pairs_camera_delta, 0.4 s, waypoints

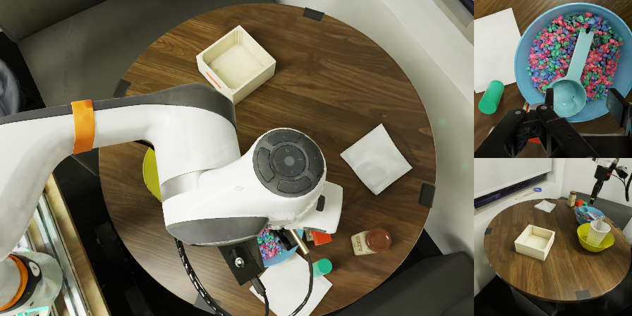R 54 105 688, 2 30 95, -52 -81 26, 58. Camera 827, 0 -31 -95

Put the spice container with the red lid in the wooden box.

position x=+52 y=+4 z=-9 rotation rx=-0.8 ry=-10.5 rz=-30.5 grip=-1
